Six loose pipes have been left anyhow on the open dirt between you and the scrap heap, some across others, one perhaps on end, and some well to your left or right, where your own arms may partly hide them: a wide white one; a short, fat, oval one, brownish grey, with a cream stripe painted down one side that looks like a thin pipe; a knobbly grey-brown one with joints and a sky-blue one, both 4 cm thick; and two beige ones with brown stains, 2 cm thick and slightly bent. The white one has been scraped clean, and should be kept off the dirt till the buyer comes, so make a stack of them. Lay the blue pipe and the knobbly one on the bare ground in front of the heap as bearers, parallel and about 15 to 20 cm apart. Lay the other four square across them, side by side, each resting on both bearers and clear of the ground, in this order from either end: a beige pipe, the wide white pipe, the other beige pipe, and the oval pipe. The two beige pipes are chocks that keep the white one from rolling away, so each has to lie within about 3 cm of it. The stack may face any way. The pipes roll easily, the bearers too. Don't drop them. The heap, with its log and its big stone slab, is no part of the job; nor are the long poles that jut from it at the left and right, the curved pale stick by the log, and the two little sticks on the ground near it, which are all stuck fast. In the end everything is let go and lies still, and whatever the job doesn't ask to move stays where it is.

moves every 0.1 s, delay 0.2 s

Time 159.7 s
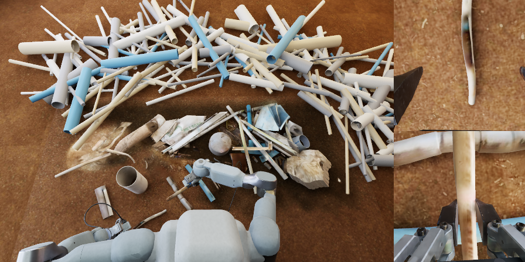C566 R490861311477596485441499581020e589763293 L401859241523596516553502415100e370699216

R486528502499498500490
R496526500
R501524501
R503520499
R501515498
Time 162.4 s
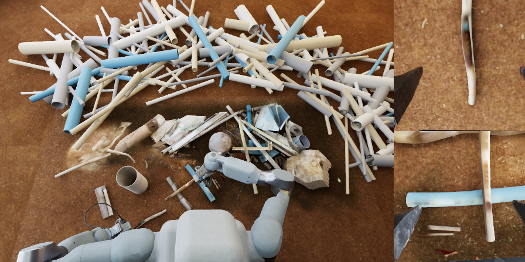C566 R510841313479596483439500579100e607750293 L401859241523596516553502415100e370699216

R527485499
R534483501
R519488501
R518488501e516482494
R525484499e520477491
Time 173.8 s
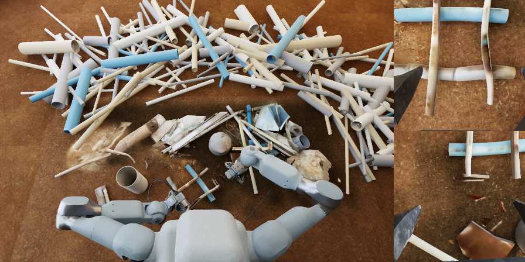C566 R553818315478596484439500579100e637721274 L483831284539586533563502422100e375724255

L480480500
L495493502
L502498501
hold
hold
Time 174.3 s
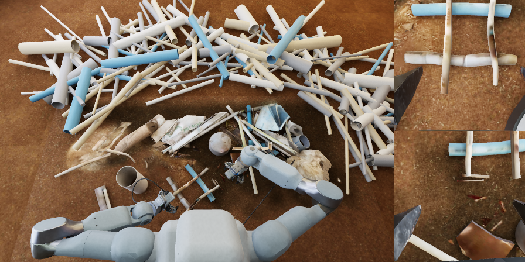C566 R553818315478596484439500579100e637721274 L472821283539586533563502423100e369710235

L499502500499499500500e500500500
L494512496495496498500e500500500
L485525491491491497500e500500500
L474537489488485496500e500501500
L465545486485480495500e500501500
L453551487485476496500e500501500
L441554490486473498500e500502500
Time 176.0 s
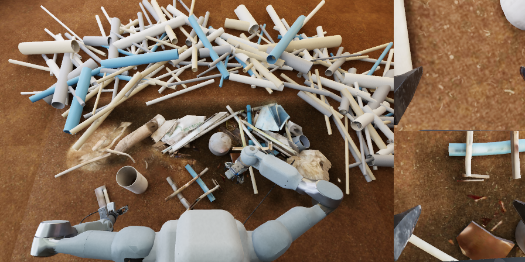C566 R553818315478596484439500579100e637721274 L369868273488590543593494537100e369712235

L459495491502495506500e500501500
L484499496e500501500
L496500499
hold
hold
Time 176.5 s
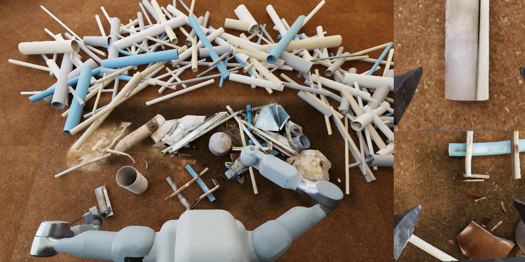C566 R553818315478596484439500579100e637721274 L350866270476586544589502546100e369713235

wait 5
L494509511
L489517522500501501500
L488515523
L488518517
L487524515
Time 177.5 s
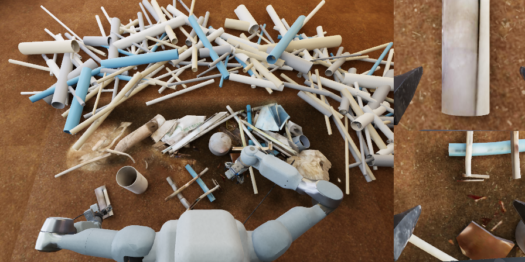C566 R553818315478596484439500579100e637721274 L348872277476586545589502545100e370718239

L492520513
L492511507
L492509503
L495509505
L496509506
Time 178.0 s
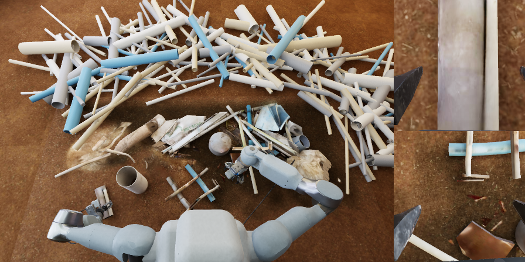C566 R553818315478596484439500579100e637721274 L345880281475586545589502545100e372726245

L495509505
L495510505
L495510505
L496505503500500500460
L497500501500500500460
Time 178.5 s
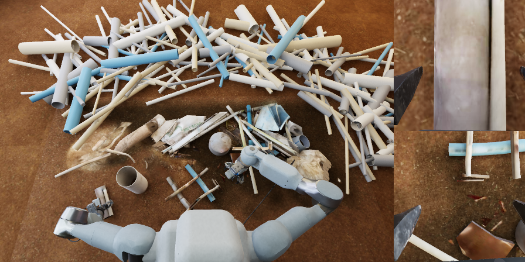C566 R553818315478596484439500579100e637721274 L344886284476586545589502545100e374732248

L497499500500500501460
L498499500500500501460
L499499500500500500460
L499499501500500500460
L498488501
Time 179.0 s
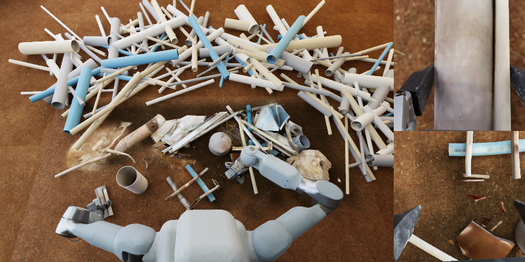C566 R553818315478596484439500579100e637721274 L343886284475586544589503545074e375732248

L498476500
L504464495501501500490
L513458492500503499490
L523469487500507499490
L530480486501511499490
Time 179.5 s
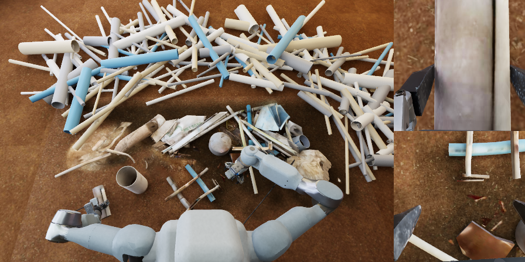C566 R553818315478596484439500579100e637721274 L344875283476586545590504542074e371723244

L532488482500511498490
L526488480500510499490
L527489480500511500490
L529489479500511500490
L530489479500511500490
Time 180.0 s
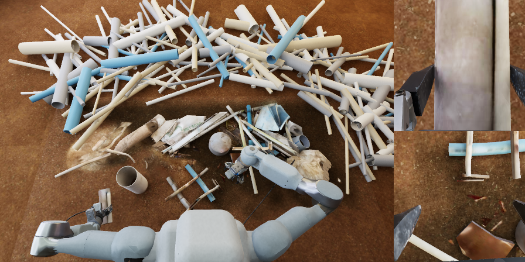C566 R553818315478596484439500579100e637721274 L358865274487586550598503521074e369710233

L529489478499511499490
L529489478499511499490
L528489479500511500490
L530489479500511500490
L530489480499511500490
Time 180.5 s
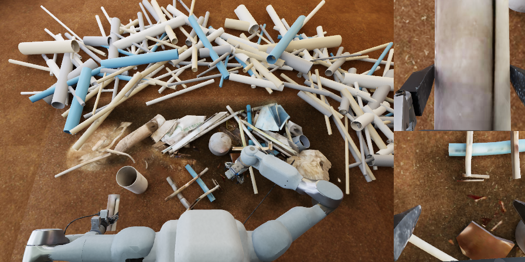C566 R553818315478596484439500579100e637721274 L372859265497586551600503501074e369705228

L531488483499511499490
L531489487500511499490
L527490490500509500490
L520493493500506500490
L517494496500505499490
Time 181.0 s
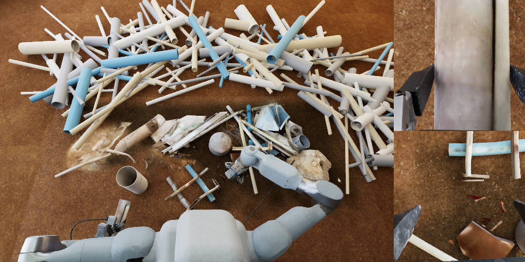C566 R553818315478596484439500579100e637721274 L389853256509586550598503478074e369700223

L515494497500505500490
L513495498500504500490
L512496499500503500490
L509496499500503500490
L508497499
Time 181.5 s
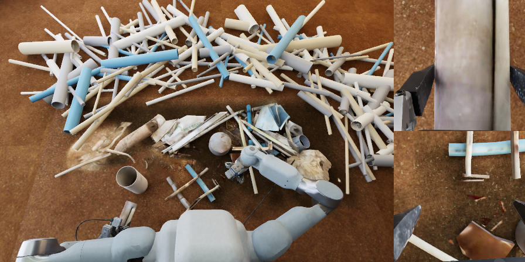C566 R553818315478596484439500579100e637721274 L395851254513586549596503471074e370697221

L506497499500502500490
L507497499500503500490
L507497498500503500490
L505498499
hold
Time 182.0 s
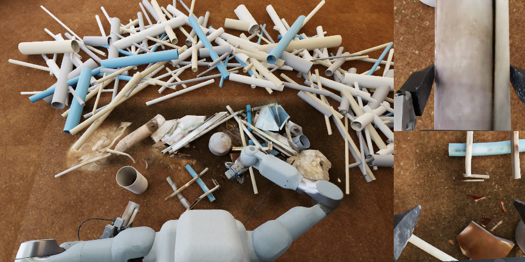C566 R553818315478596484439500579100e637721274 L400850253515586548594502466074e370696220

hold
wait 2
L509500504500506500490
L517500509500512500490
L524500515501515499490
L526500518501517499490
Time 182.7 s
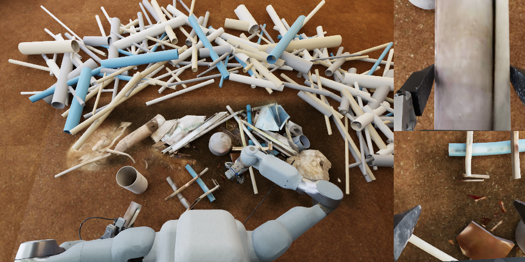C566 R553818315478596484439500579100e637721274 L402850254518587547591502459074e370696220

L528501519501518499490
L527501521501518499490
L528501522501517499490
L528501524501516500490
L530502526501509500490
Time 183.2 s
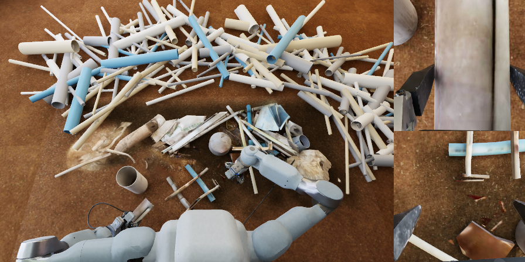C566 R553818315478596484439500579100e637721274 L415850261533586538574502433074e369699222

L530501528
L532502526
L520501517
L520501518
L521504521500501500490
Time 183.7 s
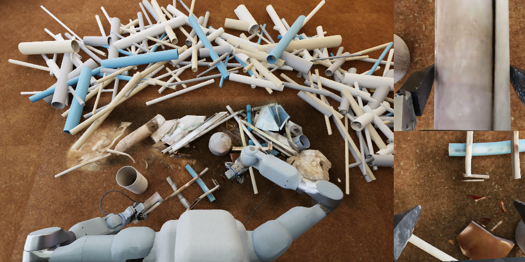C566 R553818315478596484439500579100e637721274 L428852272537586535566503425074e369705228

L531502529
L519501519
L519501518
L521504522
L529503529500502499490
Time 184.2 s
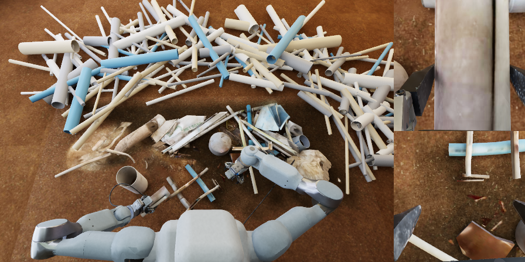C566 R553818315478596484439500579100e637721274 L437854282537586534565502424074e369712236

L518501519
L516502519
L520505522
L528503529
L517501519
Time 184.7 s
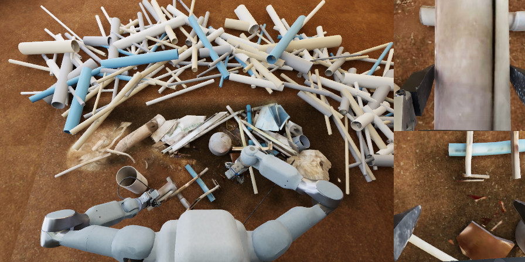C566 R553818315478596484439500579100e637721274 L448856293538586533564502423074e371718244

L516502518
L520505522500501500490
L528503529
L516502520
L516502519
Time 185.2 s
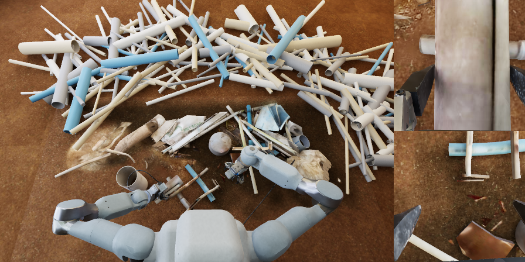C566 R553818315478596484439500579100e637721274 L459857304538586533563502423074e375725255

L520505523
L528503529501501499490
L516502519
L515502519
L520504523
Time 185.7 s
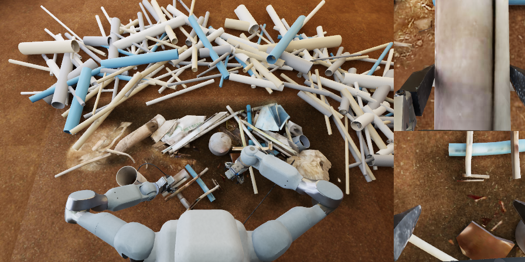C566 R553818315478596484439500579100e637721274 L469859314539586533563502422074e380732265

L528502530501501500490
L516502520
L511513514
L510526513
L511526511
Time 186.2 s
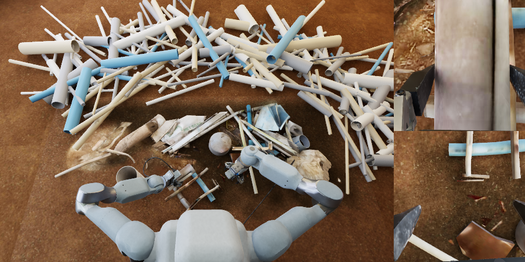C566 R553818315478596484439500579100e637721274 L477861323539586533562502422074e386736272

L504523506
L500522503
L500519500
L499515499
L500508500500501500514
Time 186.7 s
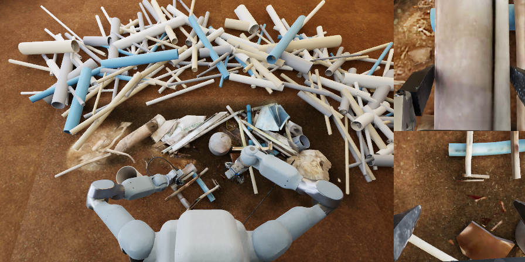C566 R553818315478596484439500579100e637721274 L480873326539586533562502422074e392743277

L501503500500501500513
L501500500500501500511
hold
hold
hold
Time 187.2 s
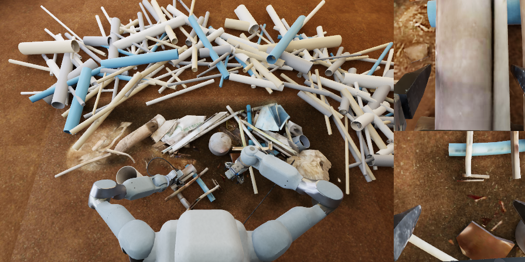C566 R553818315478596484439500579100e637721274 L479875326539586533562502421085e392743277

hold
L498486498
L494471496
L493454496500499499515
L496444495500499499515
L496439494501500499511
L496438493
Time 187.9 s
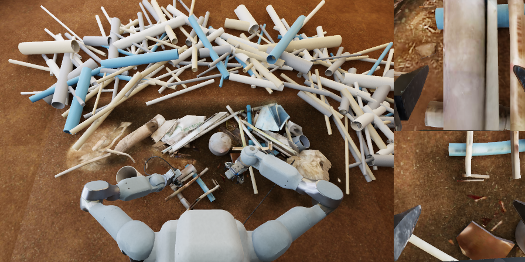C566 R553818315478596484439500579100e637721274 L476860324538587533562502422097e386735272

L490440490
L488441487
L486442487
L487442487
L486444489
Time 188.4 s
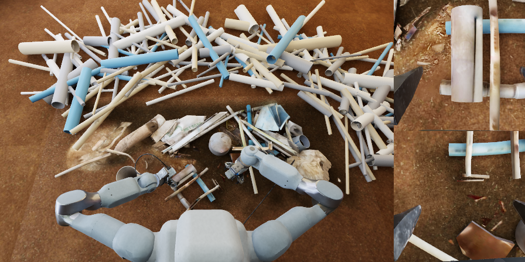C566 R553818315478596484439500579100e637721274 L470833319538586533562502422100e375720259

L487447490
L493468495
L500488500
hold
hold
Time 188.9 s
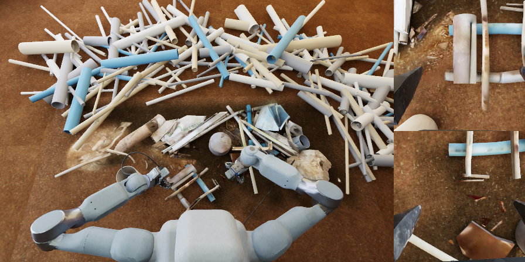C566 R553818315478596484439500579100e637721274 L464812314539586533562502421100e369710240

hold
L499499501e500500499
L497498504501500499500e500500496
L495496508503500498500e499500492
L491495512504499498500e499499489
L488493514505499498500e499499487
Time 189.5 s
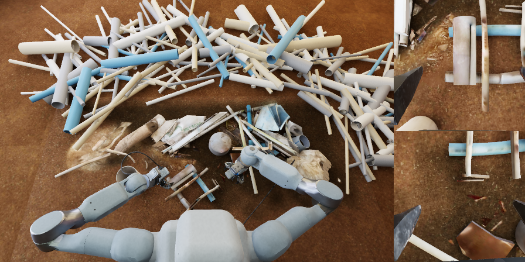C566 R553818315478596484439500579100e637721274 L463811315541584535561503421100e369709238

L483491516507499498500e499497483
L478490517507500499500e499494481
L473489516508501501500e499491481
L468487516509502502500e500488480
L465486513508504503500e500483480
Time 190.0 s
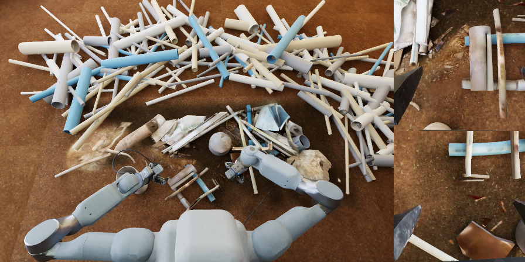C566 R553818315478596484439500579100e637721274 L456806322543579544561510422100e369707231

L461485511508506506500e501478483
L459485507508509509500e502473486
L459486503507511510500e504470489
L461486501506513512500e505468494
L463486498504516514500e506466499
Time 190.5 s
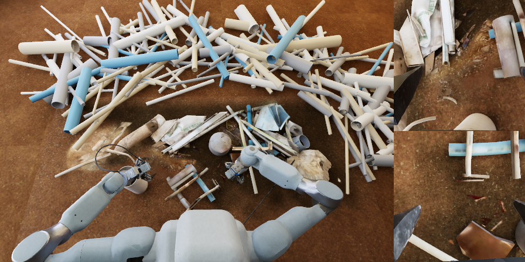C566 R553818315478596484439500579100e637721274 L438799327541576550548528417100e370697222

L467486495502519516500e507465505
L470488494500521517500e508465510
L475489493498523517500e509466517
L479491494497524517500e510468522
L482493495496525517500e511471526
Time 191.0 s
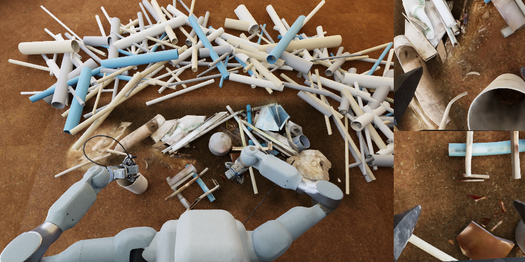C566 R553818315478596484439500579100e637721274 L419791323535586538502539408100e374678225

L486495495495526517500e512475529
L489496496494525516500e512479531
L493497498493524515500e512483533
L495498501493523513500e512487533
L498499502494521512500e511491531
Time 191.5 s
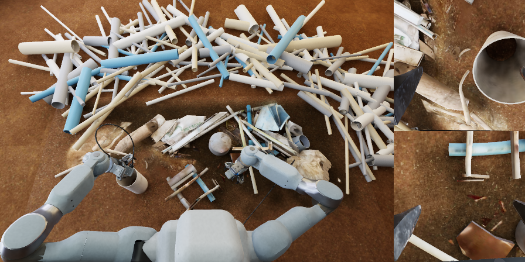C566 R553818315478596484439500579100e637721274 L411788320521596517455525415100e379666237

L499500503495518510500e510494527
L502500503495516508500e509497524
L501500504496513507500e507499520
L502500504498509505500e505499515
L501501503499505502500e503500508
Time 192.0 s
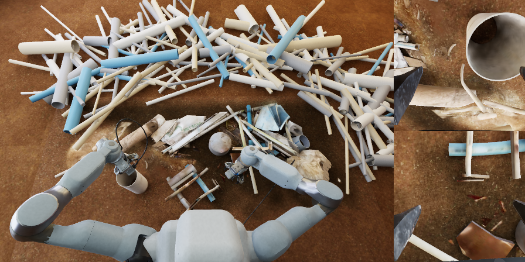C566 R553818315478596484439500579100e637721274 L410787321505600502425505434100e384662251

Le501500504
hold
hold
hold
hold
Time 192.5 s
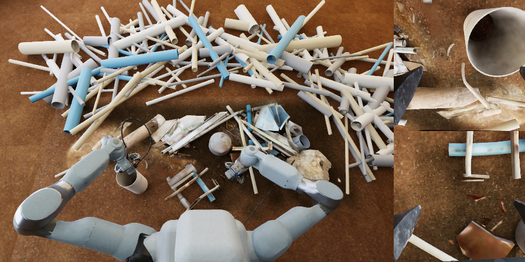C566 R553818315478596484439500579100e637721274 L410788322502600500421502439100e385662254

L500515501500500500460
L499530501500500500460
L499524497499500500460
L500524498499500500473
L500530502500500500485
L499535498499499500494
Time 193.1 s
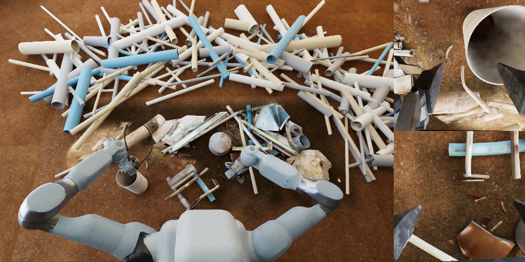C566 R553818315478596484439500579100e637721274 L410796322502600500420502440055e384666259

L499534499
L499534499
L499531499
L499528499
L499525499
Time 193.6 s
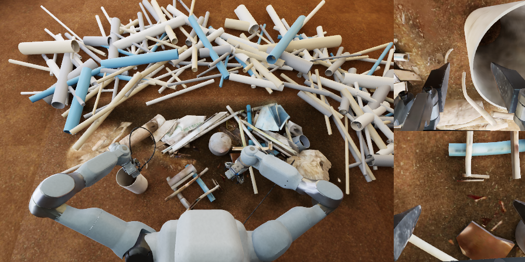C566 R553818315478596484439500579100e637721274 L410813323502600500421502439045e385673268

L499523499
L499518499
L499514500
L500508500500500500460
L500503500500500501460
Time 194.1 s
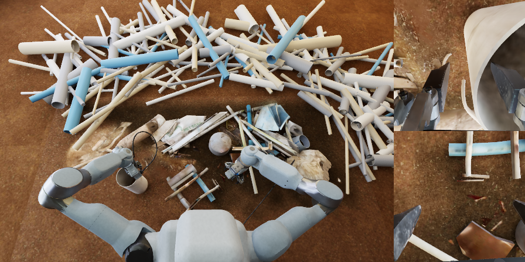C566 R553818315478596484439500579100e637721274 L409824322502600500421502439045e386678274

L500500501500500501467
L500500500500500500486
hold
hold
hold
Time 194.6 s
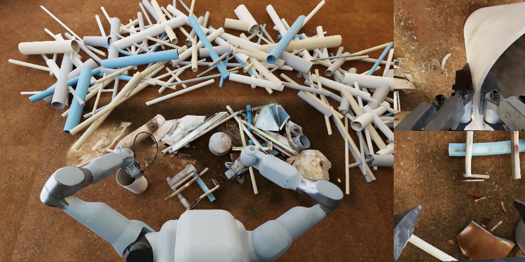C566 R553818315478596484439500579100e637721274 L409825323502600500421501439005e386679275

L500494499
L500489499
L500482501
L501479502
L501475502
L501473502
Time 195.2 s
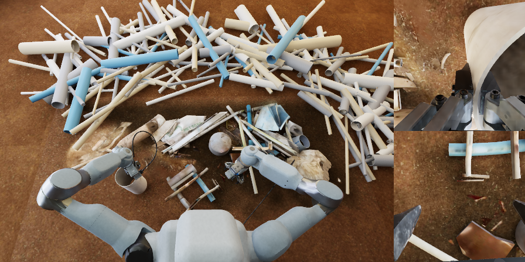C566 R553818315478596484439500579100e637721274 L409820322502600500421501439005e386676272

L500483503
L500494503
hold
hold
hold
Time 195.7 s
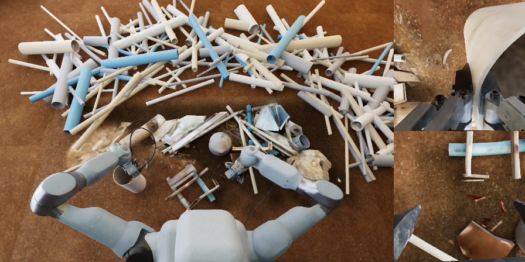C566 R553818315478596484439500579100e637721274 L409813322502600500421501439005e383673265

L505493497502500497496
L510486494504500494496
L517479491507500490496
L522473490510500488496
L526469488511500486496
L528466487511501485496
L528465488512500485496
